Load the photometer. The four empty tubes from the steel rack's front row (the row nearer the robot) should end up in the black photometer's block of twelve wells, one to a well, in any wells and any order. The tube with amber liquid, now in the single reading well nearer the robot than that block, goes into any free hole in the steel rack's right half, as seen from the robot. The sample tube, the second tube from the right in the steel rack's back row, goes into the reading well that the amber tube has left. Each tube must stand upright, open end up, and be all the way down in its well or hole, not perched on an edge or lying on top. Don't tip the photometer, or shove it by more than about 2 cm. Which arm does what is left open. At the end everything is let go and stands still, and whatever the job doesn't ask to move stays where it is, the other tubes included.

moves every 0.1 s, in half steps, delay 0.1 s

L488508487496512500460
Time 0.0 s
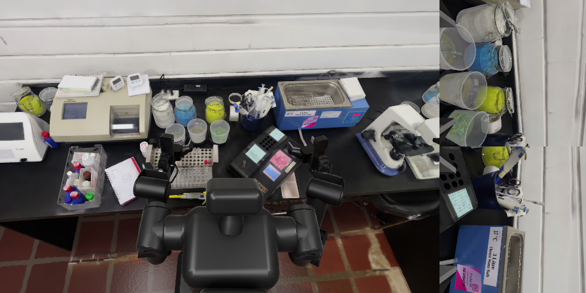C558 R591741411475528593596499527106e586770297 L458745412519529594598498481107e441773298

L479516476490524503460
L460522473485532508460
L460522471485540510460e378458491
L454520473485538512460e371444485
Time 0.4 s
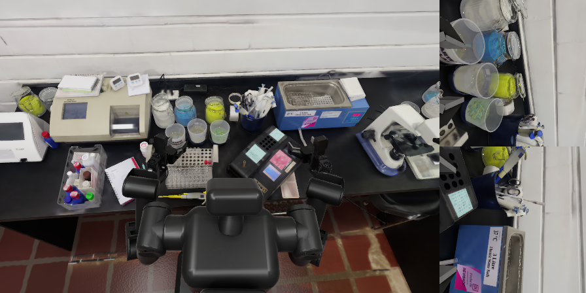C558 R591741411475528593596499527106e586770297 L456748407539536585591497459059e428769297

L458522473483540512466
L463520474486542514482
L465522476486540516493
L464526472486540516500
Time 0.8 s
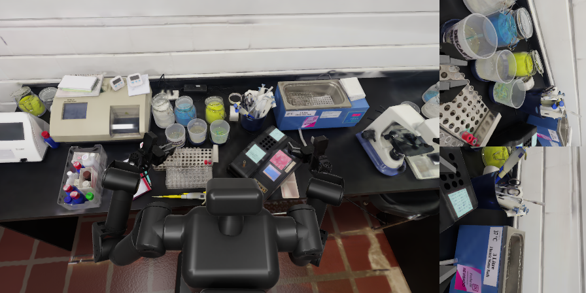C558 R591741411475528593596499527106e586770297 L450751401559548564574499433020e405756295

L464524470486542518500
L462526472490534515500
L467524474494526513500
L480518484495512507500
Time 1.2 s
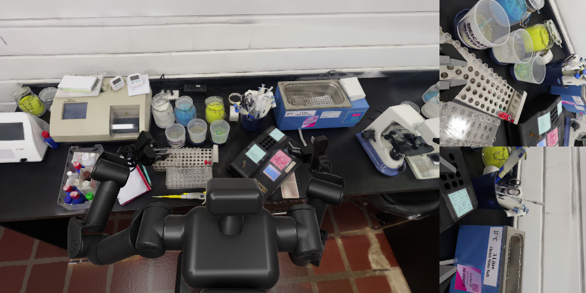C558 R591741411475528593596499527106e586770297 L443755395569559542552500415019e392742294

L492506497
hold
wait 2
L501510494
L505518489500502500500
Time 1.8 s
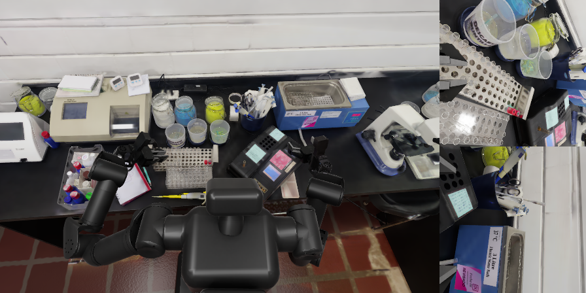C558 R591741411475528593596499527106e586770297 L442757394569561539550500413019e390740293

L506524487
L506526487500504500500
L505528491
L502532498
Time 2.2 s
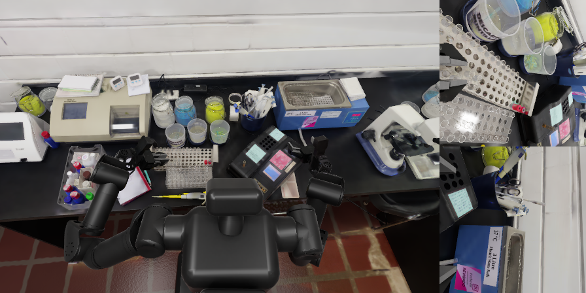C558 R591741411475528593596499527106e586770297 L443762392569561538548500412019e391741290

L502532500
L500530498
L500518498
L500506500
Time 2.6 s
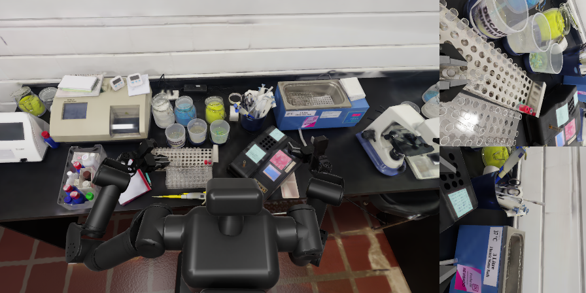C558 R591741411475528593596499527106e586770297 L443767392570561537547500412019e392742289

hold
hold
L500502500500498500481
L500502500500498500481
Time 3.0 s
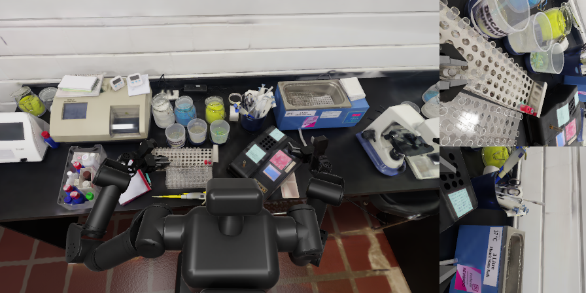C558 R591741411475528593596499527106e586770297 L443767392570561538548500412015e392742288

L502500500500500500490
L500502500500500500490
L500486502500500500490
L498472504
L500454504
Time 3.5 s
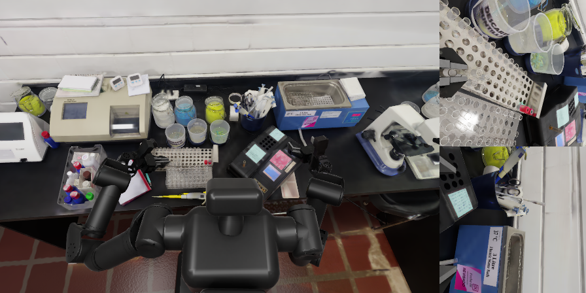C558 R591741411475528593596499527106e586770297 L443766392569561537548499412011e392742289

L500448502
L500444502
L500444502
L500438502
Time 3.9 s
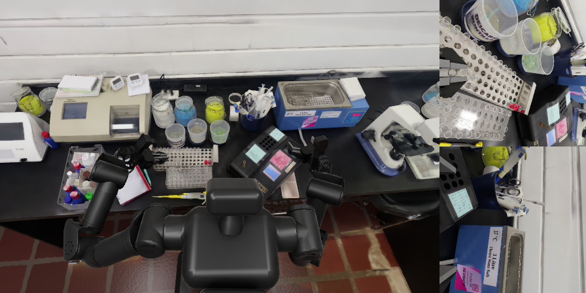C558 R591741411475528593596499527106e586770297 L443757392569561537548499412011e390740292

L500432502
L529432509
L560434513
L595456517
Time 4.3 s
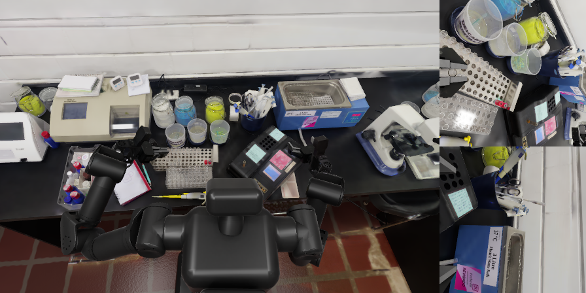C558 R591741411475528593596499527106e586770297 L446744393569561538549499413011e389737300

L616478522
L629488521
L631484520
L631482518
